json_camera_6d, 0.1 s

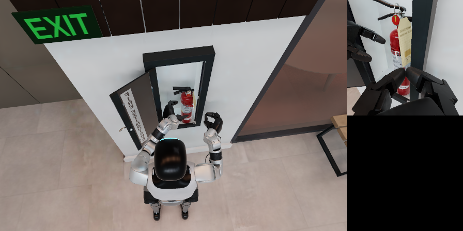R 179 -1 1129, -57 -60 56, 81 -51 28, 0, tips -10 85 128, -8 91 124, -48 46 59. L 47 -40 1155, 77 -17 61, -51 -74 44, 89, tips 11 31 125, 13 138 134, 45 45 60. Camera 1946, -2 -48 -87
{"right": {"position": [0.179, -0.001, 1.129], "rotation": [-0.120, -0.616, -0.778, 0.814, -0.510, 0.279], "gripper": 0.000, "thumb": [-0.010, 0.085, 0.128], "index": [-0.008, 0.091, 0.124], "middle": [-0.048, 0.046, 0.059]}, "left": {"position": [0.047, -0.040, 1.155], "rotation": [-0.378, 0.651, 0.659, -0.510, -0.740, 0.439], "gripper": 0.089, "thumb": [0.011, 0.031, 0.125], "index": [0.013, 0.138, 0.134], "middle": [0.045, 0.045, 0.060]}}

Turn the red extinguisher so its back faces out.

{"right": {"position": [0.179, -0.001, 1.129], "rotation": [-0.120, -0.616, -0.778, 0.814, -0.510, 0.279], "gripper": 0.000, "thumb": [-0.010, 0.086, 0.128], "index": [-0.008, 0.091, 0.124], "middle": [-0.048, 0.046, 0.059]}, "left": {"position": [0.052, -0.046, 1.153], "rotation": [-0.369, 0.631, 0.682, -0.517, -0.749, 0.414], "gripper": 0.094, "thumb": [0.011, 0.032, 0.125], "index": [0.013, 0.138, 0.134], "middle": [0.045, 0.045, 0.060]}}
